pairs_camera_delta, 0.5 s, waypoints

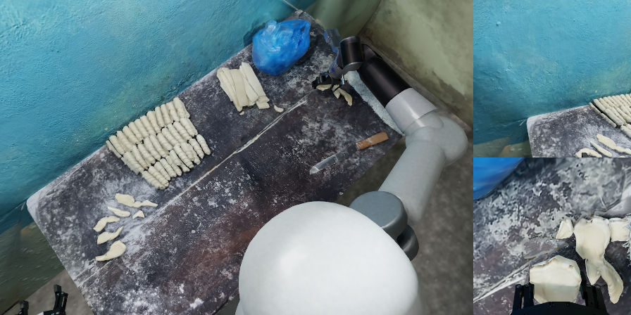R 327 -273 1131, -3 10 99, 99 -10 4, 57. L -453 329 700, -43 -70 58, 89 -42 16, 69. Camera 1021, 0 -37 -93

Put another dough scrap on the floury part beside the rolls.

R: position x=-87 y=+50 z=-56 rotation rx=+2.7 ry=-5.7 rz=-11.8 grip=-2 | L: position x=+0 y=+0 z=+0
